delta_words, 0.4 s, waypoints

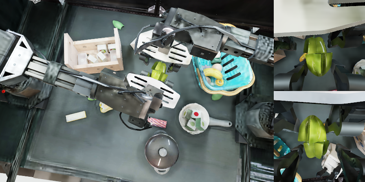R 68 526 214, -1 100 1, -93 -1 36, 62. L 66 538 174, 22 84 50, 91 0 -41, 44. Camera 720, 0 97 24, 100 0 0

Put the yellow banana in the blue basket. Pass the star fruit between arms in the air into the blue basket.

R right 3 down 3 cw 1 close 57 L left 1 tipaway 0 close 44
